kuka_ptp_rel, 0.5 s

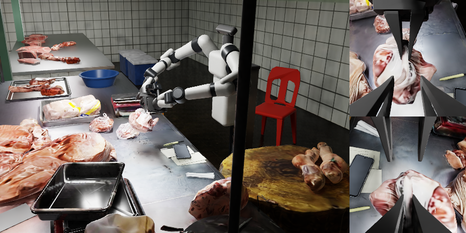R joints -48 50 -56 -111 26 15 -40, 457 4 231, 14 76 -63, 98 -2 20, 10. L joints -44 64 -51 -111 32 -1 -48, 450 67 253, 10 -82 -56, -98 1 -20, 36. Camera 931 1690 831, -33 -88 -34, -94 35 0

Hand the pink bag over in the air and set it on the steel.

R: PTP_REL {A1 -0.03, A2 0.00, A3 0.00, A4 -0.03, A5 0.00, A6 0.00, A7 0.06}
R: GRIP(0.0)
L: PTP_REL {A1 0.58, A2 -6.02, A3 -1.07, A4 2.13, A5 -3.19, A6 3.65, A7 1.51}
L: GRIP(0.0)
